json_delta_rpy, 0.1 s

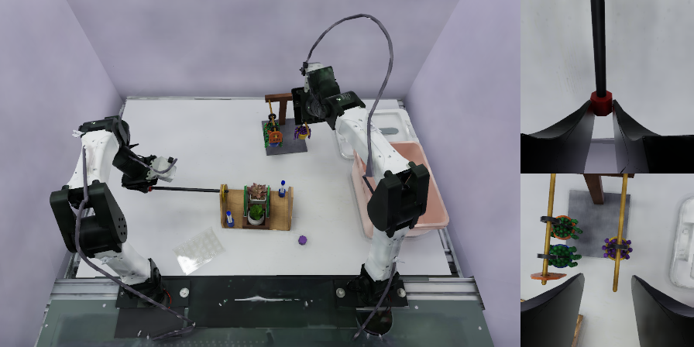R 473 -137 217, 71 14 -69, 19 -98 -1, 53. L 280 339 124, -2 -35 -94, -100 6 0, 22. Camera -174 6 948, 52 0 -86, 0 -100 0

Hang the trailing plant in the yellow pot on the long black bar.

{"right": {"position": {"x": 0.2, "y": 0.2, "z": 0.3}, "rotation": {"roll": -0.1, "pitch": 0.2, "yaw": 0.1}, "grip": 0.58}, "left": {"grip": 0.00}}
